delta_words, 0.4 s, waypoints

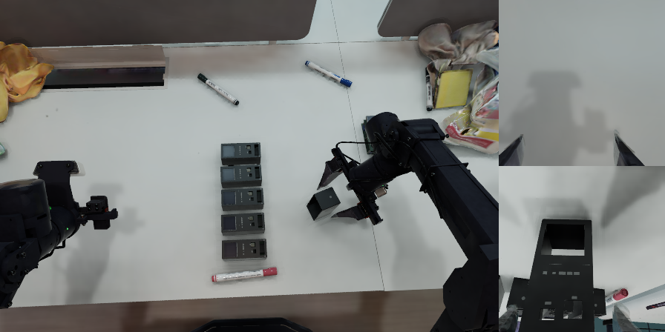R 177 680 194, -52 83 -21, 40 2 -92, 63. L -312 614 171, -1 82 57, 100 -1 3, 60. Camera 756, 1 93 38, 100 -1 0

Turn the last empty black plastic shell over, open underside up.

R left 5 down 3 near 3 tipaway 12 cw 2 tipright 32 open 1 L right 0 tipaway 0 open 1
